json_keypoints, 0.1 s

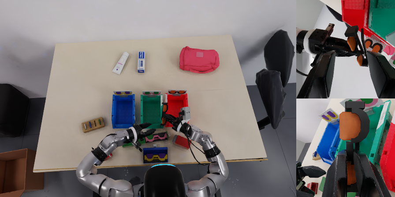R 344 -45 138, 63 72 -29, 36 -60 -71, 9. L 286 23 132, 38 -87 -31, 75 49 -45, 39. Camera 33 38 1035, 41 0 -91, 0 -100 0
{"right": {"points": [268.2, -131.7, 172.9, 338.5, -36.6, 147.8, 348.7, -53.9, 127.3]}, "left": {"points": [239.7, 127.3, 169.5, 307.8, 37.2, 119.0, 263.3, 8.2, 145.9]}}

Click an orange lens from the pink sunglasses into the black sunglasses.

{"right": {"points": [250.5, -120.8, 175.3, 341.4, -44.5, 154.9, 345.1, -55.8, 138.7]}, "left": {"points": [241.4, 128.6, 170.0, 310.7, 39.6, 118.9, 265.7, 9.6, 145.9]}}
